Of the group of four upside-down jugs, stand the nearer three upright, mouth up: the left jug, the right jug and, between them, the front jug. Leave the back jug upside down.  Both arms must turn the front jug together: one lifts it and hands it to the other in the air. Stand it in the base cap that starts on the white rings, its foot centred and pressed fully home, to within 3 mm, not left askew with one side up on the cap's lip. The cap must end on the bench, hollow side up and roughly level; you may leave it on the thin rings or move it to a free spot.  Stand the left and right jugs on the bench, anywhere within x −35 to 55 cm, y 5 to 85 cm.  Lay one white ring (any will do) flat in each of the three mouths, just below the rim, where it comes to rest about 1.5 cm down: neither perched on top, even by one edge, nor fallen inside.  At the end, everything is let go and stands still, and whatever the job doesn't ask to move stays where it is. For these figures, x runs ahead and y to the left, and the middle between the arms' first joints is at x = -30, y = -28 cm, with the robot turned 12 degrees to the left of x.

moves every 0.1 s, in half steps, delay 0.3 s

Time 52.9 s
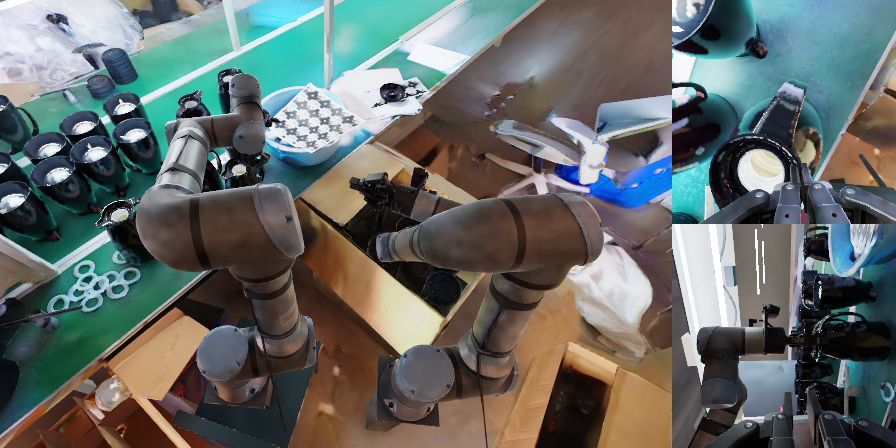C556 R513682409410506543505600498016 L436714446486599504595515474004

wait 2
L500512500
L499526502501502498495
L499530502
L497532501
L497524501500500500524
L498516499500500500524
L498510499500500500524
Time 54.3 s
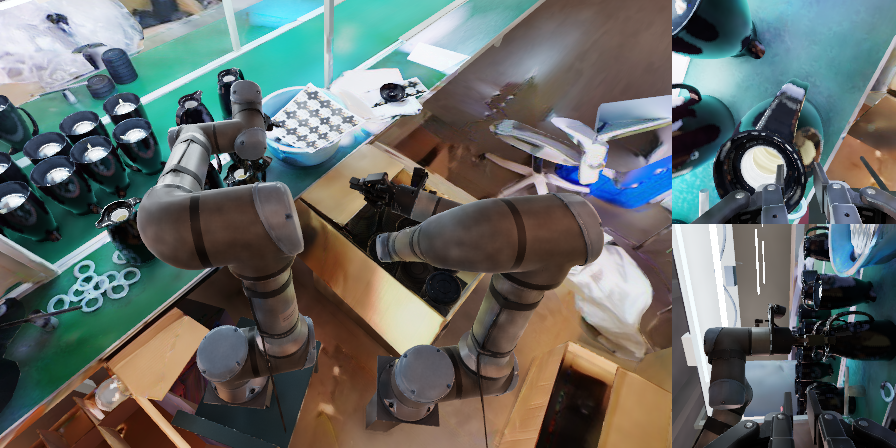C556 R513682409410506543505600498016 L436718446486599504595515474028

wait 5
L503480499
L505462498
L495432473498510499540
L486408451499522497540
L469416425495542496540
L458430407493560492540
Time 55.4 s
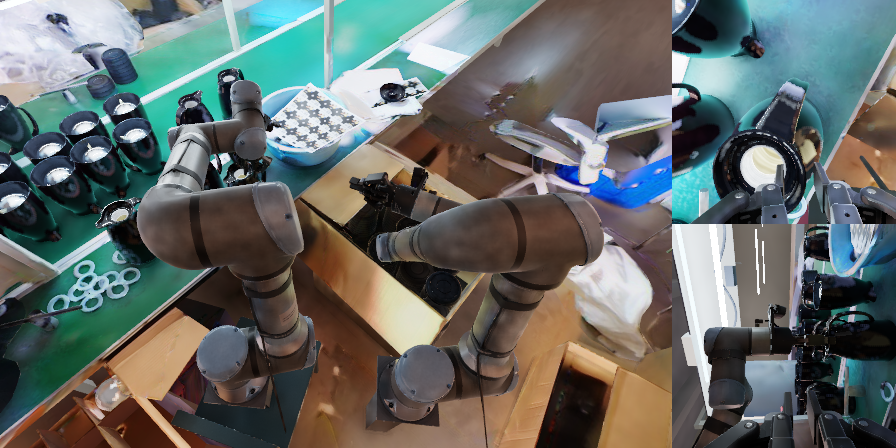C556 R513682409410506543505600498016 L436717446486599504595515473028

L450462396491574491532
L445486392490582489518
L443522391490586489505
L442548390490588489500
L445592396490584489500
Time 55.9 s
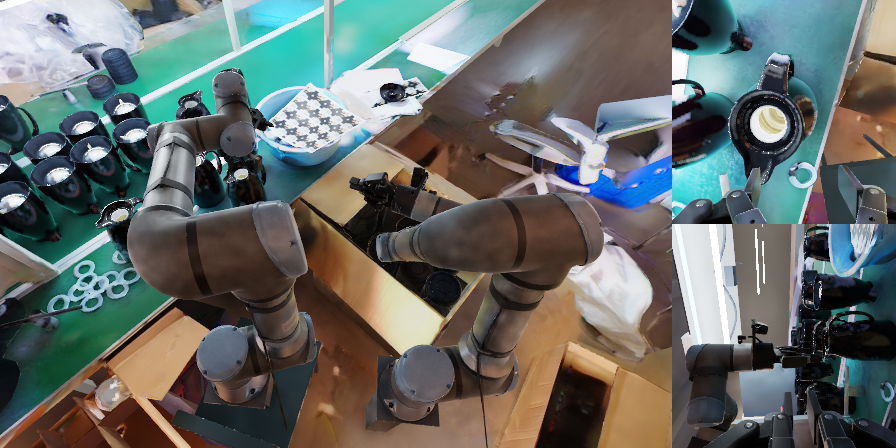C556 R513682409410506543505600498016 L431706435490599504587511452068

L447624402492582489500
L456656417494568490500
L462678431495558493500
L473684449496538494500
L482684463497524496500
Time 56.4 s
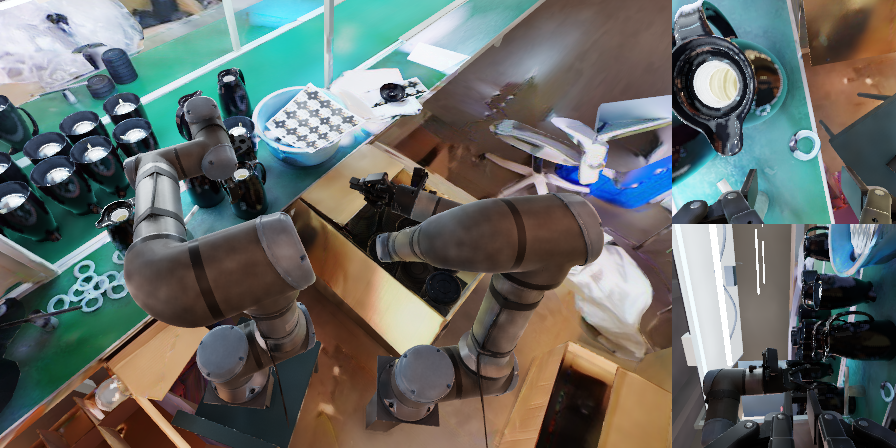C556 R513682409410506543505600498016 L423716420497600501558503418073

L490654475499512497500
L494624484498506499500
L498582490
L498548495
L499526497
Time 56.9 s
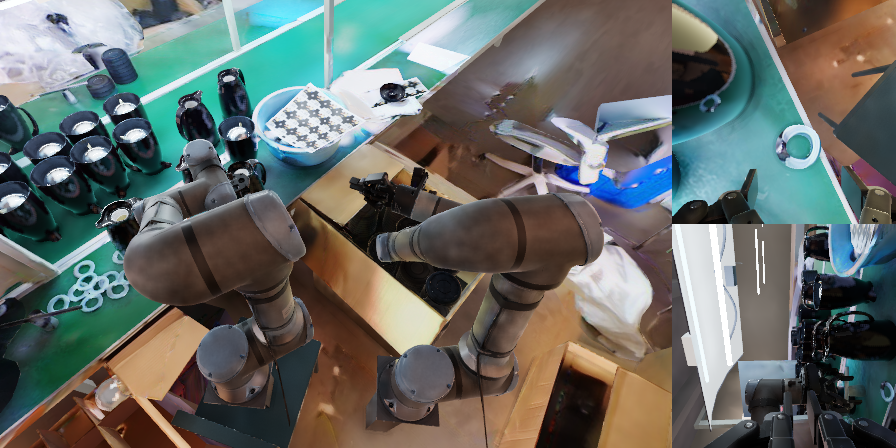C556 R513682409410506543505600498016 L419740413500600500541500409073

L498512499
L498506499
hold
hold
hold
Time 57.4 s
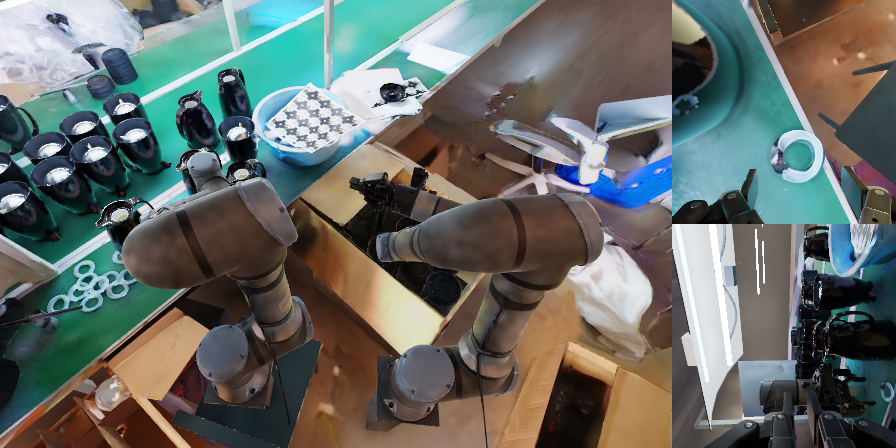C556 R513682409410506543505600498016 L419750412500600499539499408073

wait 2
L501520498
L499542497
L500566496
L500584496
L501574498
L501560498
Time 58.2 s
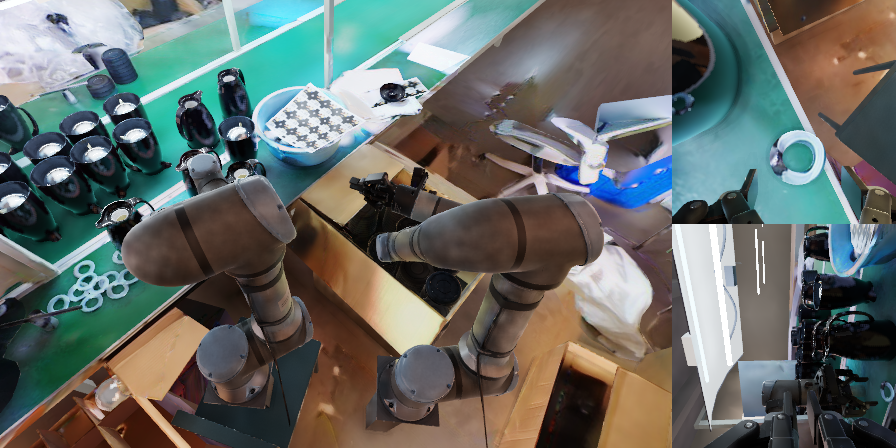C556 R513682409410506543505600498016 L418753411500600499539499408073

L501538498
L500522500
L500510500
L500504500
hold
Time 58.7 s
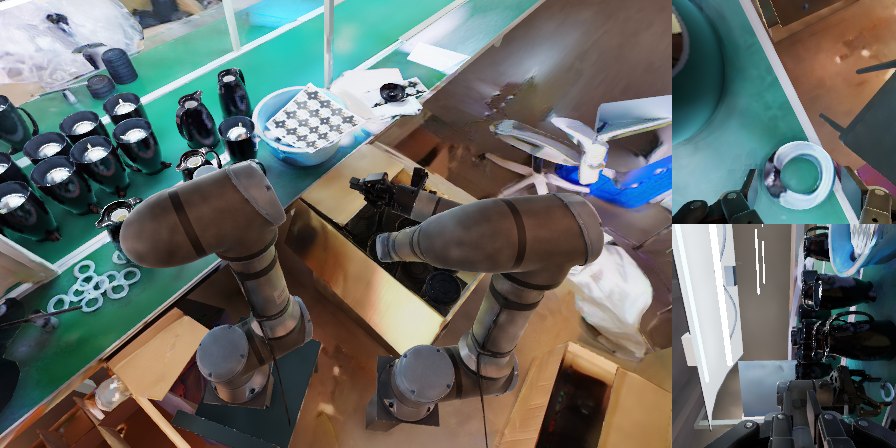C556 R513682409410506543505600498016 L418762411500600499539499408073

hold
hold
L500500500500500500480
L500500500500500500480
L500500500500500500480
hold
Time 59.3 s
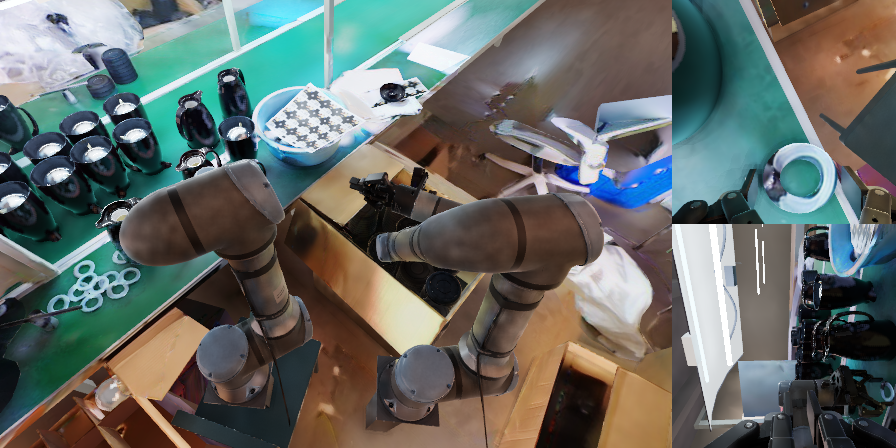C556 R513682409410506543505600498016 L418763411500600499539499408073

L500500500500500500492
L500500500500500500493
L500482500500500500493
L502466501
L500426504
L500390509
L503354517502490501490
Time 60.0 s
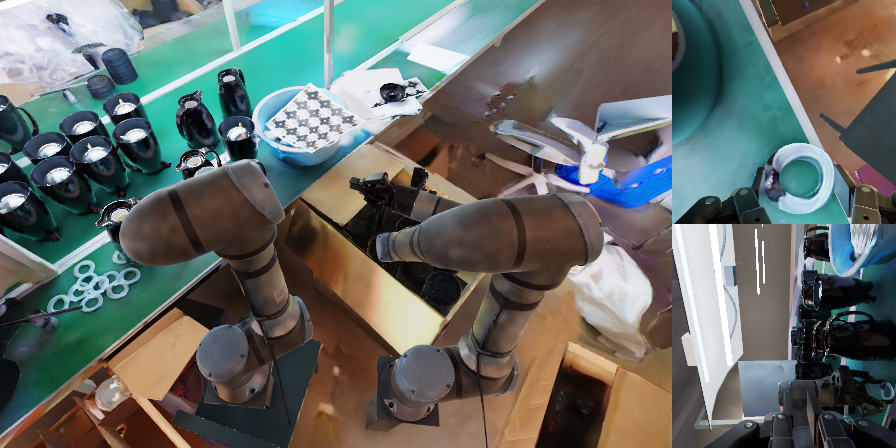C556 R513682409410506543505600498016 L418763411500600499539499408060

L505330522502480501490
L507316532502468501490
L508308539500458500490
L510308549500448500490
L512308559500440500490
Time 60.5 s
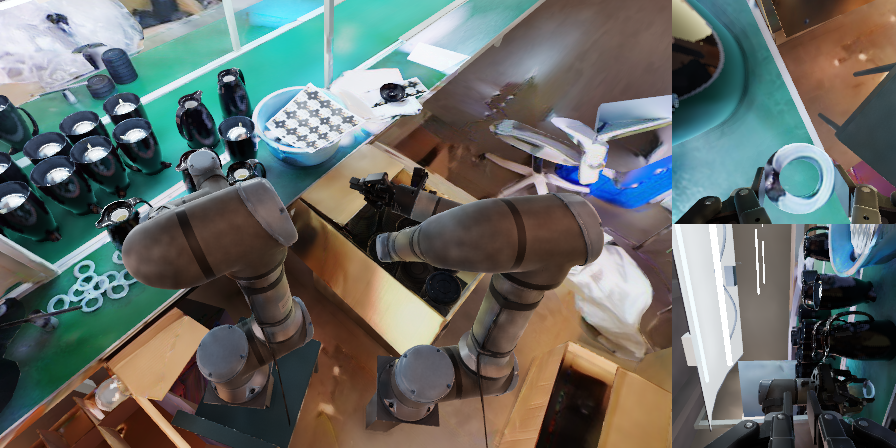C556 R513682409410506543505600498016 L418746413500600499543499410060

L514318578500432500490
L517328595500426500490
L521370614500432500490
L523414628500440500490
L521458614500458500490
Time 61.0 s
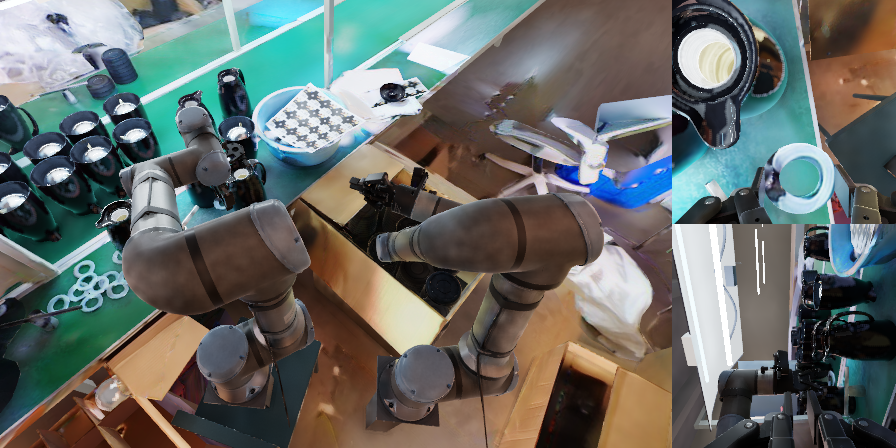C556 R513682409410506543505600498016 L419721420500600499563499422060

L517490595500474500490
L512502563500486500490
L509506537500494500490
L506504520
L504500511
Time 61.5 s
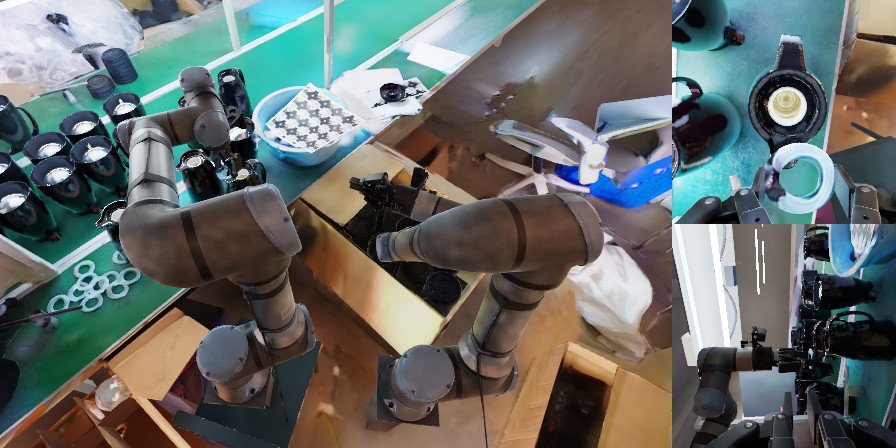C556 R513682409410506543505600498016 L422706436500600499583500445060

L502500505
L503498504
hold
hold
hold
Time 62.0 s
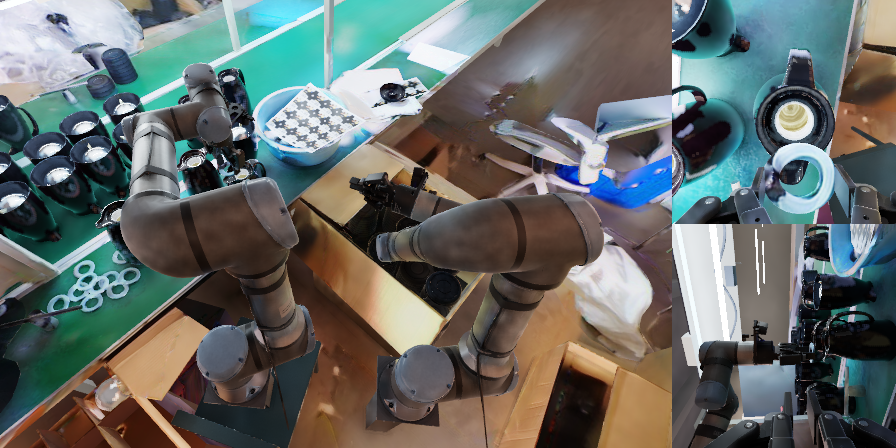C556 R513682409410506543505600498016 L423707441500600499585499447060

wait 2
L506508510
L513516519
L522528537
L531540550
L527548546
L523552535
L514544522
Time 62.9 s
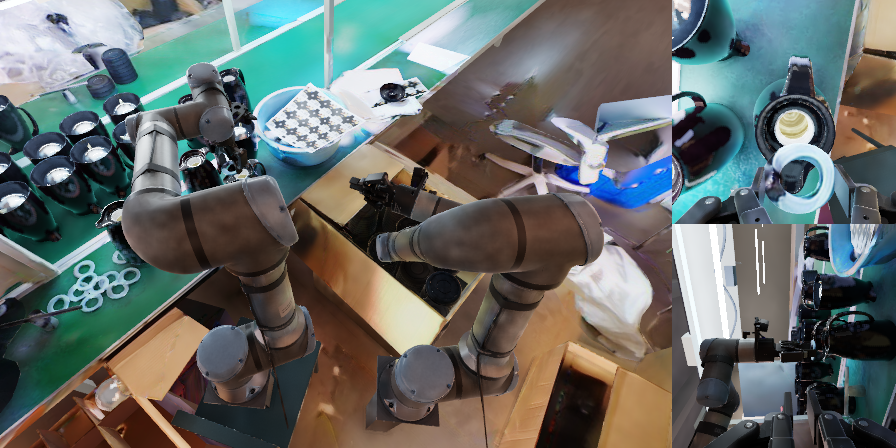C556 R513682409410506543505600498016 L424708443500600499585500447060

L507534512
L505524504
L502514501
L502508501500500500514
L501504498500500500513
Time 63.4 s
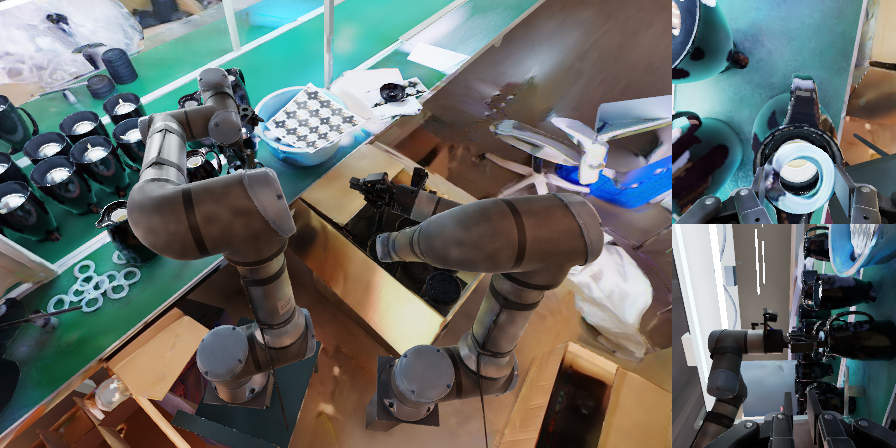C556 R513682409410506543505600498016 L427715448500600499585500447060

L501504498500500500513
L501502498500500500513
L500500500500500500507
hold
hold
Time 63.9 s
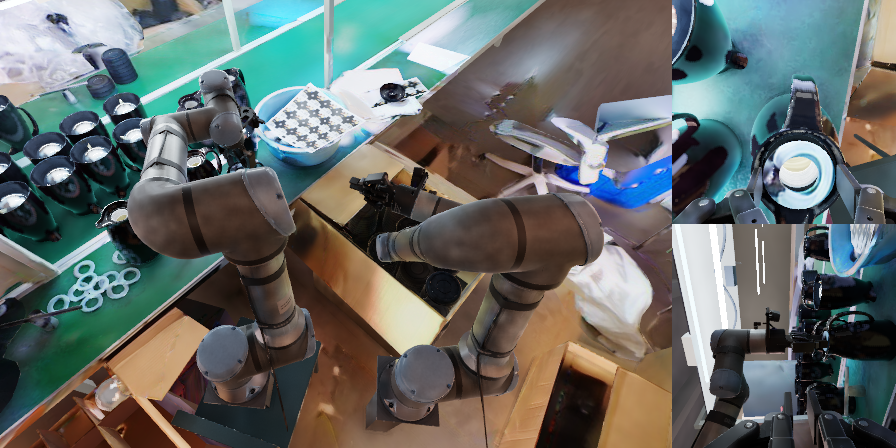C556 R513682409410506543505600498016 L428716449500600499585500447070

hold
L489484490
L476470480
L448442455
L421418433
L394410407500488500500
L374408389500478500500
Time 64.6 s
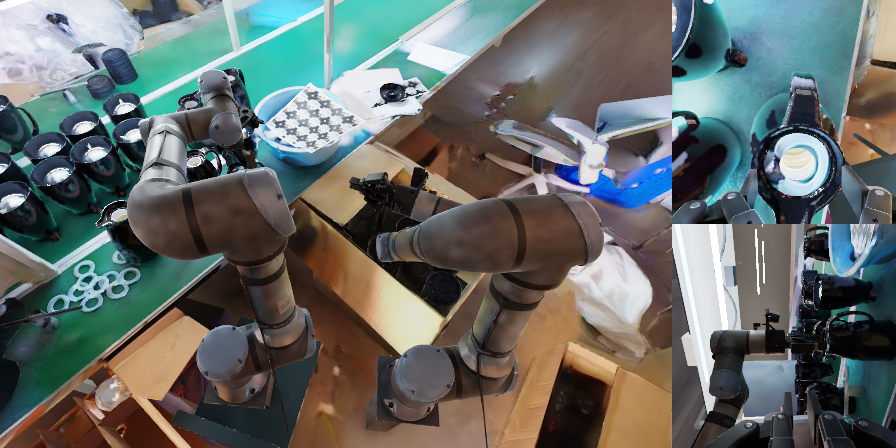C556 R513682409410506543505600498016 L427715447500600499585500447073

L359420373500460500500
L350432364500444500500
L344450357500432500500
L341466355500422500500
L340484353500420500500
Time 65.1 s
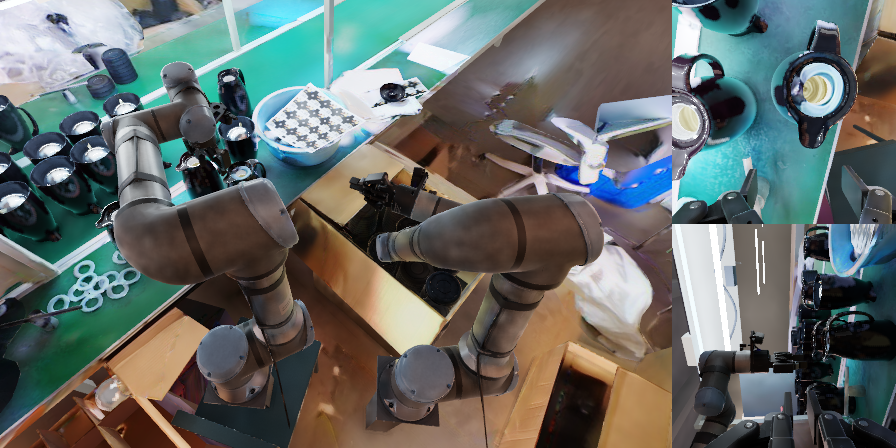C556 R513682409410506543505600498016 L410702434500600499589500454073

L338498352500418500500
L338516352500424500500
L338528352500430500500
L339544354500444500500
L343556356500456500500
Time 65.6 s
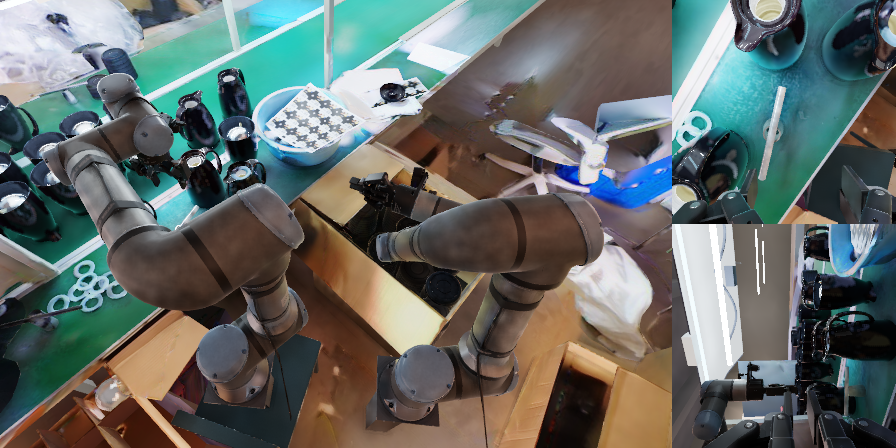C556 R513682409410506543505600498016 L386698413500600500600500492073

L345570360500470500500
L349582361500482500500
L354598366500490500500
L356608369
L363622375
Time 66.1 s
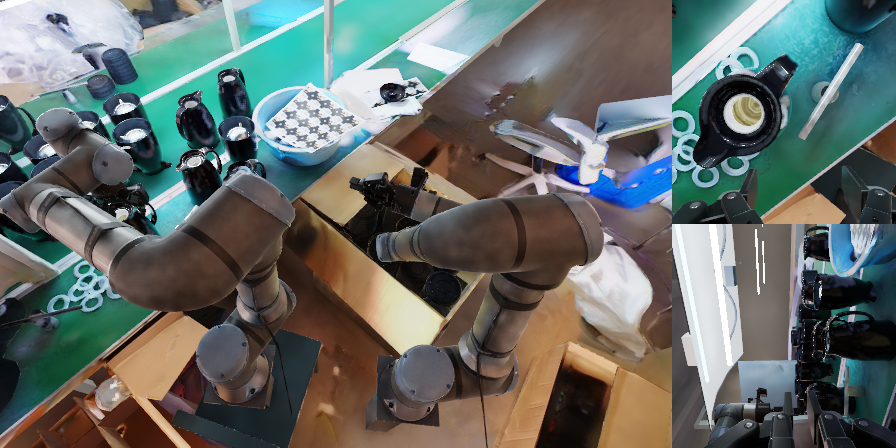C556 R513682409410506543505600498016 L362704391500600500598500520073

L367630379
L374642384
L380652389
L393656400
L403658407
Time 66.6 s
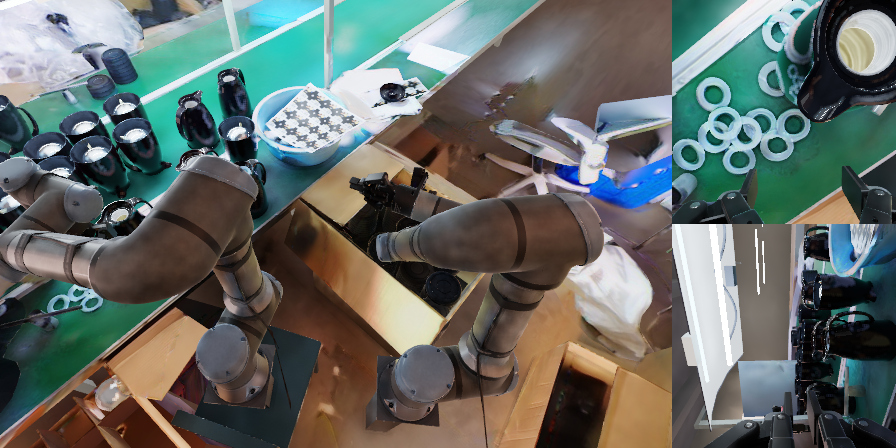C556 R513682409410506543505600498016 L340721372500600500597500523073

L424634426
L441610443
L463574462
L478546476
L489524486
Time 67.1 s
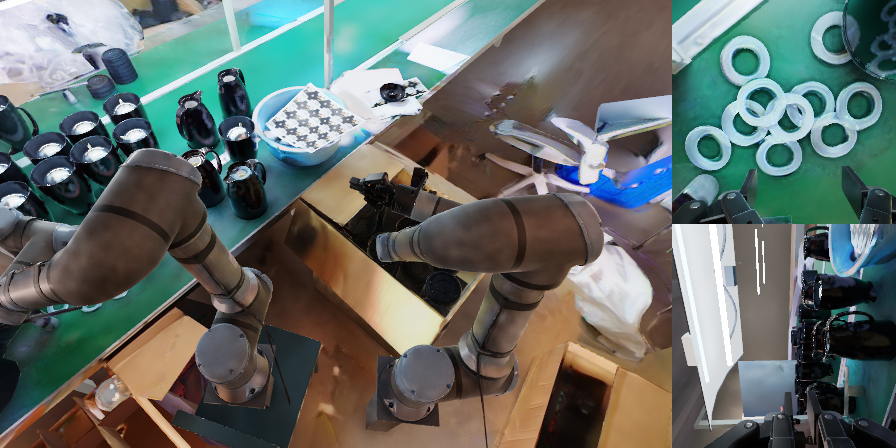C556 R513682409410506543505600498016 L325741359500600500597500523073

L495512493
L497506496
L501500498
hold
L502496501
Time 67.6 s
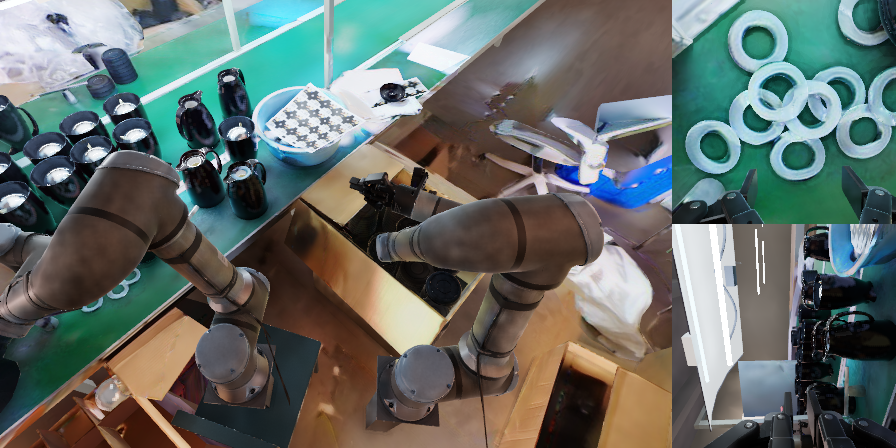C556 R513682409410506543505600498016 L320750355500600500597500523073

L502496501
L501494503
L501496503
L501496503
hold
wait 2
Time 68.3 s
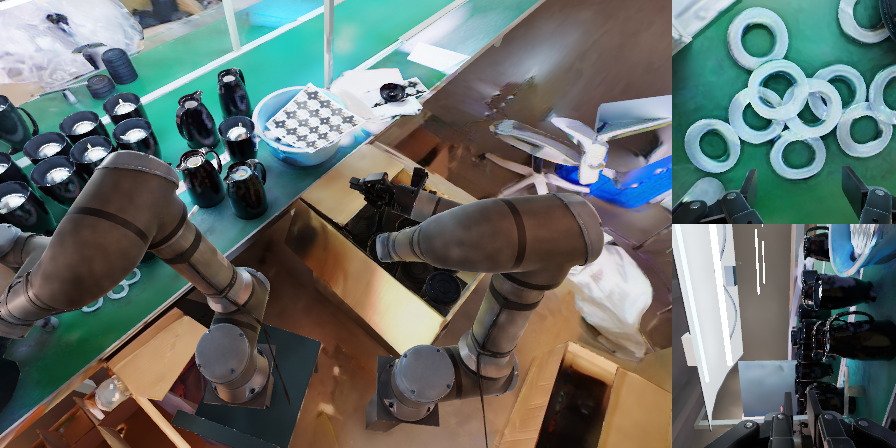C556 R513682409410506543505600498016 L321751354500600500597500523073

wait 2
L500524500
L502544501
L502570501
L504588500
L504578500
L504564500
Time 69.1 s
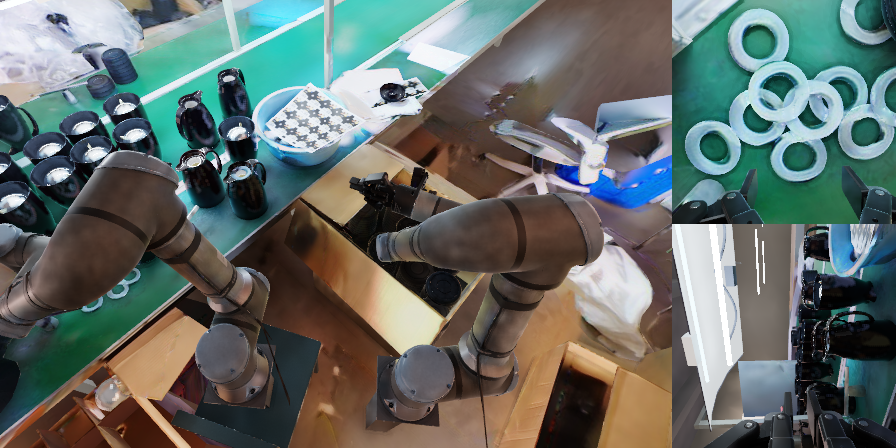C556 R513682409410506543505600498016 L320751354500600500597500523073

L504542500
L504526500
L503514499
L503508499
L503506499
